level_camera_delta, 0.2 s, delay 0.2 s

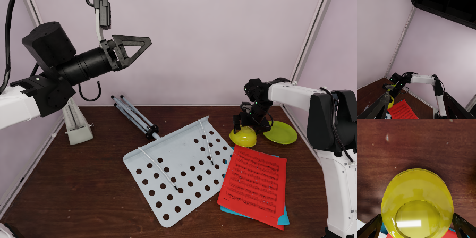R 285 596 641, -10 97 20, 99 9 6, 94. L -81 172 484, 90 -22 37, 26 -42 -87, 75. Camera 661, 0 63 77, 100 0 0

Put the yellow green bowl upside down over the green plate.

R508484502504500493489 L500500500500500500501
